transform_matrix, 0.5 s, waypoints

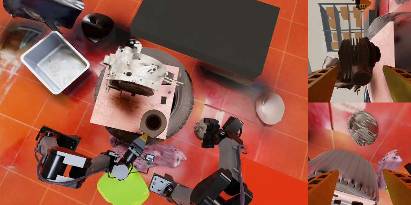R 326 -377 -6, 13 19 -97, -94 -27 -18, 92. L 187 -103 65, 96 -27 -5, -5 3 -100, 93. Camera 212 -136 834, 19 7 -98, 37 -93 0
right matrix: 0.299 -0.945 0.132 0.326 -0.943 -0.272 0.189 -0.377 -0.143 -0.182 -0.973 -0.006; gripper: 0.092
left matrix: -0.275 -0.046 0.960 0.187 -0.961 0.029 -0.274 -0.103 -0.015 -0.999 -0.052 0.065; gripper: 0.093

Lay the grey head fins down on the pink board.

right matrix: -0.011 -1.000 0.011 0.337 -1.000 0.011 0.014 -0.453 -0.014 -0.011 -1.000 -0.084; gripper: 0.093
left matrix: -0.280 -0.326 0.903 0.100 -0.933 -0.130 -0.336 -0.053 0.227 -0.936 -0.268 0.117
